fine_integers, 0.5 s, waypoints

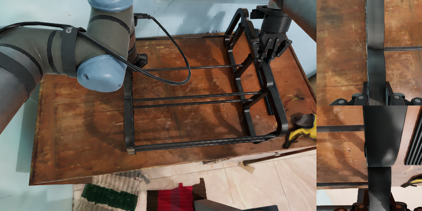R 530 -383 197, -54 1 -84, -3 -100 0, 23. L 546 77 196, 13 -1 -99, -4 -100 1, 23. Camera 207 42 728, 37 -9 -93, -12 -99 5
52991,-38283,19693,-30103,506,8819,2326,54626,7699,19603,31240,-629,2106,2338

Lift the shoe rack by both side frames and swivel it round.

52980,-38287,18952,-30092,487,8834,0,54590,7606,18947,31226,-758,2079,0
